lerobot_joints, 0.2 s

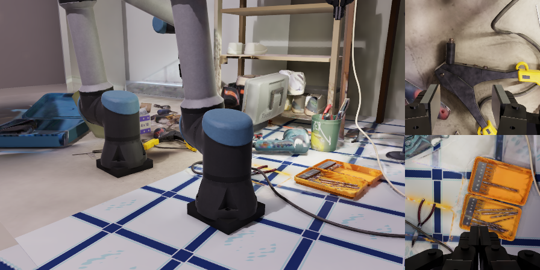R joints -203 -98 78 -73 -88 -38, 444 -261 496, 5 2 -100, 26 -97 -1, 1. L joints -180 -98 117 -109 -90 19, 412 366 236, 0 1 -100, -32 -95 -1, 41. Camera -586 -743 414, 68 69 -26, 71 -70 0
{"right_j1.pos": -203.0, "right_j2.pos": -98.1, "right_j3.pos": 78.3, "right_j4.pos": -72.7, "right_j5.pos": -87.6, "right_j6.pos": -37.8, "right_grip.pos": 2, "left_j1.pos": -179.7, "left_j2.pos": -98.0, "left_j3.pos": 116.6, "left_j4.pos": -108.6, "left_j5.pos": -89.7, "left_j6.pos": 18.8, "left_grip.pos": 48}

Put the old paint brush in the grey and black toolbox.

{"right_j1.pos": -203.0, "right_j2.pos": -98.1, "right_j3.pos": 78.3, "right_j4.pos": -72.7, "right_j5.pos": -87.6, "right_j6.pos": -37.8, "right_grip.pos": 0, "left_j1.pos": -179.7, "left_j2.pos": -98.1, "left_j3.pos": 116.6, "left_j4.pos": -108.6, "left_j5.pos": -89.7, "left_j6.pos": 18.7, "left_grip.pos": 33}
